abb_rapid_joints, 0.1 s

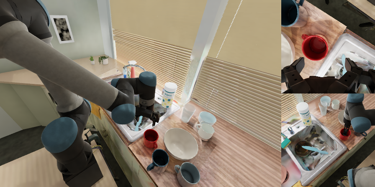R joints -214 -96 137 -133 -91 116, 367 -95 361, 1 -3 -100, -50 87 -3, 85. Camera 63 -386 874, 53 60 -59, 77 -64 4
MoveAbsJ [-214.4,-96.1,137.3,-132.6,-91.2,115.6], vmax, fine, tool0;
g_MoveTo 84.6;

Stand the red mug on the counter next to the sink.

Stop;
